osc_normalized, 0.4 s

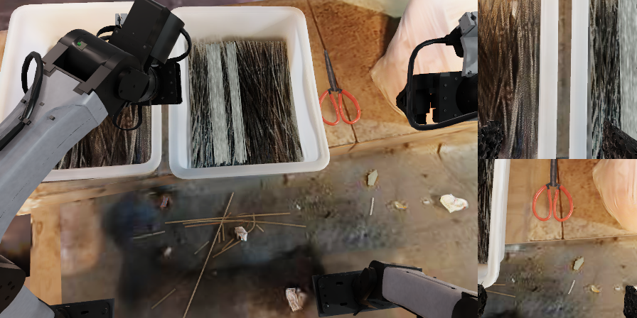R 282 -354 303, 46 0 -89, 1 -100 0, 94. L 395 87 204, 49 -1 -87, -2 -100 0, 68. Camera 53 -3 743, 33 -9 -94, -10 -99 6

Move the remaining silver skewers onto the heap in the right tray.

[0.000, 0.000, 0.000, 0.000, 0.000, 0.000, -1.00, 0.004, -0.001, 0.007, -0.002, -0.004, -0.001, -0.47]
